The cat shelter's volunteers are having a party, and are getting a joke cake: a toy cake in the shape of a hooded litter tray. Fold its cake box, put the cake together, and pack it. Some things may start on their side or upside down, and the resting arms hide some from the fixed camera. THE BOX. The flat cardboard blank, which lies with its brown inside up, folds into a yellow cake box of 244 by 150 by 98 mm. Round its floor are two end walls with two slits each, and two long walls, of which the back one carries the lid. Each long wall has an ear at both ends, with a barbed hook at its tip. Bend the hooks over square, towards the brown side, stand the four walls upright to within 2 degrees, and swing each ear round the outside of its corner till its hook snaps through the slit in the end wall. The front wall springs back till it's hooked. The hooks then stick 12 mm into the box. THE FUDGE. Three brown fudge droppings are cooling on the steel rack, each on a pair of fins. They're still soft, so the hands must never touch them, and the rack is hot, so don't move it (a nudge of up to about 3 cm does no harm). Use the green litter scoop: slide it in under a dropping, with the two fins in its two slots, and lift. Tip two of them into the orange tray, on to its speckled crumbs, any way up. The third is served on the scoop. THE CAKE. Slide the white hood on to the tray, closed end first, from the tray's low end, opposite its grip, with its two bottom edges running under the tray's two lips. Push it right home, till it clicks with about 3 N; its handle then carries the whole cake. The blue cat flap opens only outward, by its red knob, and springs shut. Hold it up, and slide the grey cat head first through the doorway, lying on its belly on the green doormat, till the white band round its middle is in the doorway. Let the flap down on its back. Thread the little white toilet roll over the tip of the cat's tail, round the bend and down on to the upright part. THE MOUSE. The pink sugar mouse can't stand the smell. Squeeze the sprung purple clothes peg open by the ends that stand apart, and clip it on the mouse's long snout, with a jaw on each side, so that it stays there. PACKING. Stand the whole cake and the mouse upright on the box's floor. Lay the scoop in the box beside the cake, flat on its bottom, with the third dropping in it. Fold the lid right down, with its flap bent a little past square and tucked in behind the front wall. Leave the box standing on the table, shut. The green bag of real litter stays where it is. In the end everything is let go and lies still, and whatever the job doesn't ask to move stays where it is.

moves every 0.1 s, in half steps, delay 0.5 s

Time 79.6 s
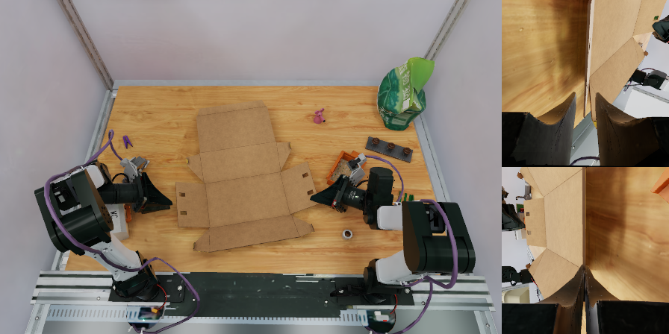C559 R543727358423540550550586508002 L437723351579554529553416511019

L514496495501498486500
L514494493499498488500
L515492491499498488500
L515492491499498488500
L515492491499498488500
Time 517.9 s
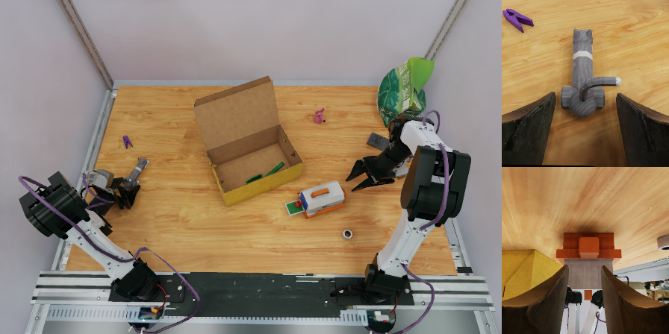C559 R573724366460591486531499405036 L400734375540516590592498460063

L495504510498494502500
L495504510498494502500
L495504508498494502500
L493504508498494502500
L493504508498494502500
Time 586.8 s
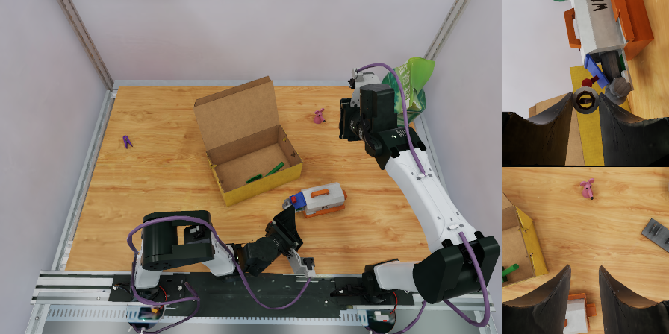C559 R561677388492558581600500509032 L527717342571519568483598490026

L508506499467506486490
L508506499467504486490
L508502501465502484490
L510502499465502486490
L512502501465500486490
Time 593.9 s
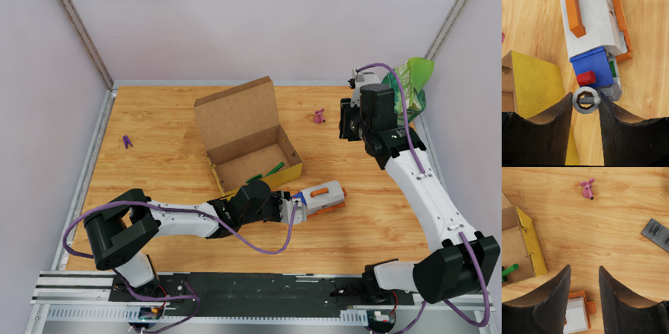C559 R561677388492558581600500509032 L525716349581546537510551415026

L503516480494504502490
L503516480494504502490
L503516480494504502490
L503516480494504502490
L503516480494504502490
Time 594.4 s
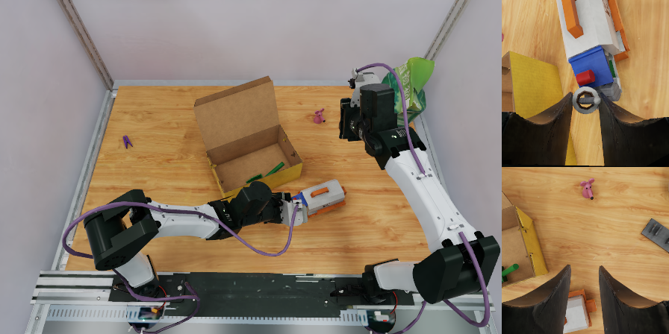C559 R561677388492558581600500509032 L525716349581546538511551415026

L503516480494504502490
L503514482494504502490
L503514486494504504490
L501512490496502504490
L501512490496502504490
L501512490
L501512492496502504490
L501512492
L501512492
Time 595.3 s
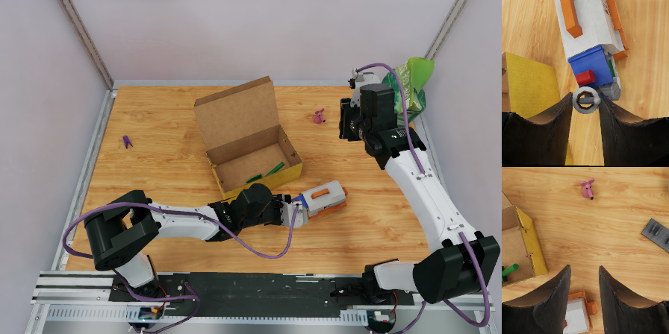C559 R561677388492558581600500509032 L525717347581546537511550414026

L501512492
L501512492
L501512492
L501512492
L500512494
L498510496
L498510498
L498510498
L498510498
L498510498
L498510498
L498510498
L498510498
L498510498
L498510498
L498508498
L500508498
L498510496500502504490
L500510496504502504490
L500510494506500504490
L500510494510500507490
L500510494514500507490
L498510500516498507490
L496510504518498507490
L496510504520496505490
L496510504520496505490
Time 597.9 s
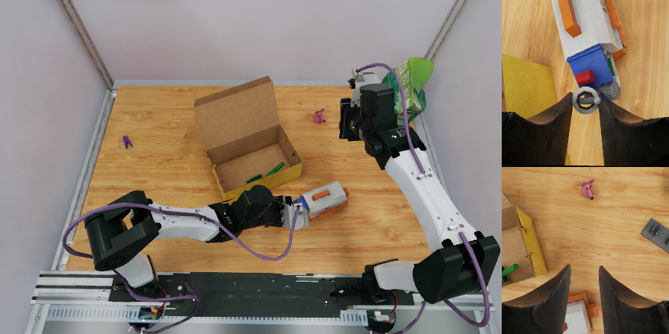C559 R561677388492558581600500509032 L526717346581546536510550414026

L496510504520496505490
L496510506520498507490
L494510506520498507490
L494510506520498507490
L494510506518496505490
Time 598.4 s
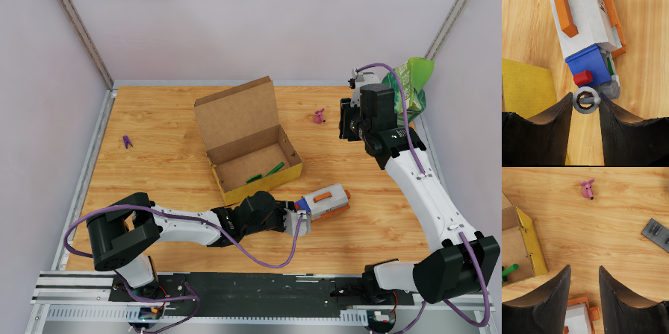C559 R561677388492558581600500509032 L526718344580546539509555417026

L494510506516496505490
L493510508512496505490
L493508510510498505490
L491508509508498505490
L491508509508498503490
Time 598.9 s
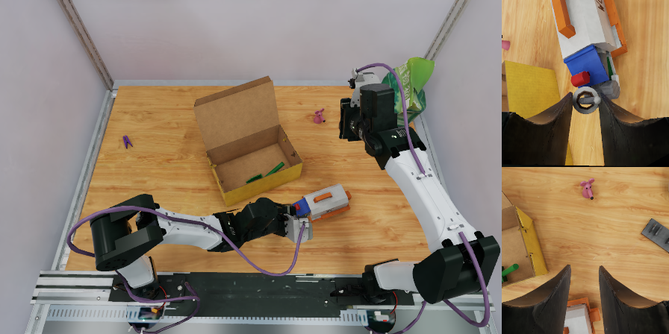C559 R561677388492558581600500509032 L527718343579544542508561421026

L491508509508498503490
L491508509508498503490
L493508510506498504490
L493508510506498504490
L493508510506498504490
L493506510506496504490
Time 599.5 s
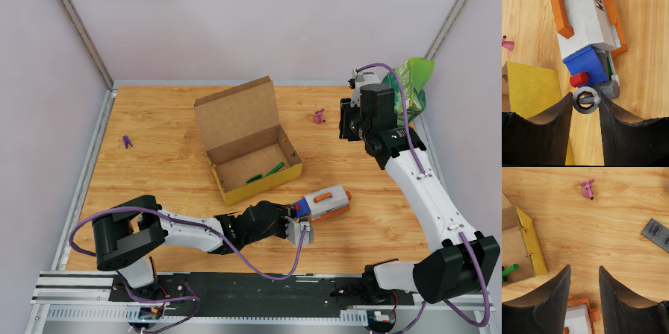C559 R561677388492558581600500509032 L527718343579544543507563423026

L493508510506496504490
L491506509504496502490
L491506509504496502490
L491508509504496502490
L493506510504496502490
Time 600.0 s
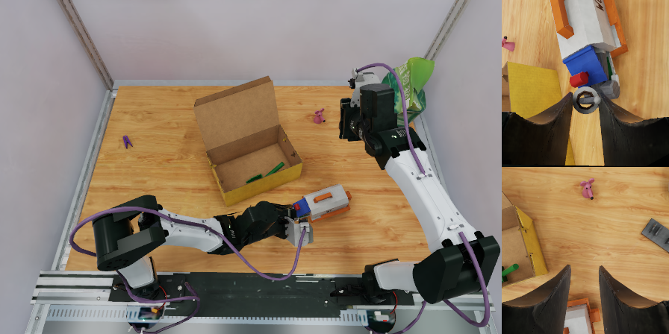C559 R561677388492558581600500509032 L527718343579543543507564423026

L493506510504496502490
L493506510504496504490
L493506510504496504490
L493506510504494504490
L493506510504492504490
L493506510504490504490
L491506509504486502490
L493506512504484502490
L493506514502482502490
L491506513502482502490
L491506515502482502490
L491506517502480504490
L493506518502480504490
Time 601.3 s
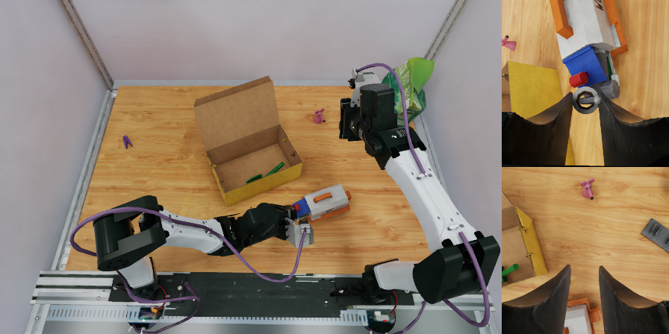C559 R561677388492558581600500509032 L527718342578543545508565424026

L491504519502480504490
L491504519502482504490
L489504521502484504490
L491504519502486504490
L489504519502486506490
